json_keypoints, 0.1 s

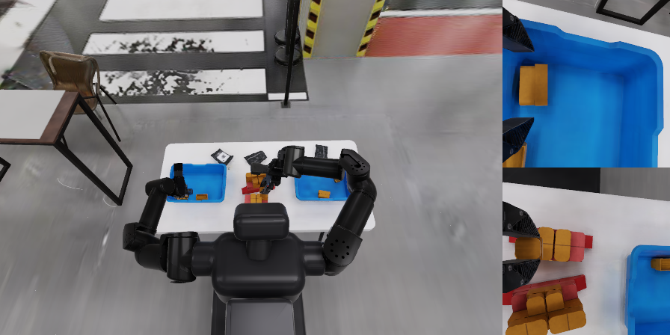R 430 -34 184, -1 34 -94, 100 3 0, 25. L 466 411 76, 32 21 -92, 13 -98 -17, 76. Camera -197 2 1437, 52 2 -86, 0 -100 -2
{"right": {"points": [431.8, -75.1, 297.2, 407.7, -35.1, 184.3, 452.9, -33.6, 184.3]}, "left": {"points": [426.9, 386.6, 186.9, 472.0, 364.5, 67.8, 459.1, 457.9, 84.1]}}

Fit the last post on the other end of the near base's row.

{"right": {"points": [433.4, -38.8, 297.4, 423.3, 2.7, 184.9, 443.3, 2.7, 184.8]}, "left": {"points": [426.6, 386.8, 186.8, 471.9, 364.4, 67.8, 458.9, 458.5, 84.2]}}
